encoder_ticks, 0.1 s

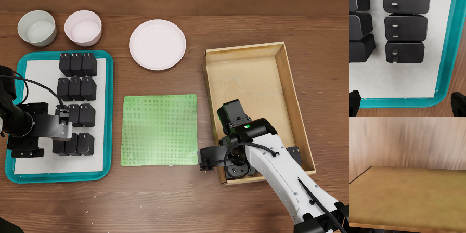R joints 20 99 61 -57 -1 -78, 258 -160 62, -8 -2 -100, 99 13 -9, 56. L joints 16 101 83 -74 -1 104, 308 337 147, -2 1 -100, -100 -5 2, 83. Camera 149 2 877, 28 0 -96, 1 -100 1
2278,3177,2743,1400,2032,1162,56,2232,3201,2996,1208,2041,3232,83

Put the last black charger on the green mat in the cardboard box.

2279,3154,2761,1392,2033,1163,71,2238,3186,3001,1209,2043,3235,83
